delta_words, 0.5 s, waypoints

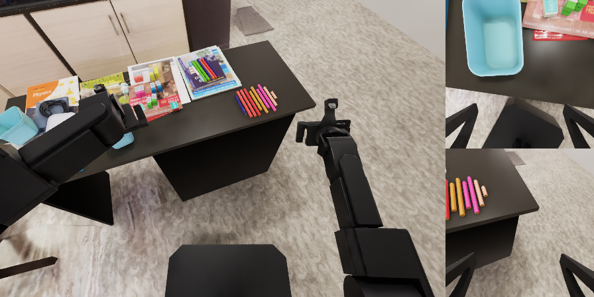R 302 518 387, 10 54 84, 99 -12 -4, 99. L -294 490 343, -16 94 30, 88 0 48, 99. Base. Camera 615, 0 87 50, 100 0 0

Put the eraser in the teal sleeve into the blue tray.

L right 0 tipaway 0 B524501486
